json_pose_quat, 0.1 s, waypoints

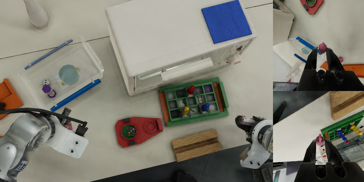R 211 -272 62, 47 11 -88, 33 90 29, 18. L 283 157 105, 21 -21 -96, -70 65 -30, 18. Camera 142 16 819, 25 -5 -97, -21 -98 0
{"right": {"position": [0.211, -0.272, 0.062], "rotation": [0.227, 0.197, 0.948, 0.103], "gripper": 0.018}, "left": {"position": [0.283, 0.157, 0.105], "rotation": [0.055, -0.395, 0.906, -0.139], "gripper": 0.018}}

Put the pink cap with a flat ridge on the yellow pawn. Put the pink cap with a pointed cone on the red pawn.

{"right": {"position": [0.225, -0.289, 0.067], "rotation": [0.228, 0.358, 0.891, 0.161], "gripper": 0.000}, "left": {"position": [0.280, 0.103, 0.124], "rotation": [-0.024, -0.496, 0.832, -0.247], "gripper": 0.000}}
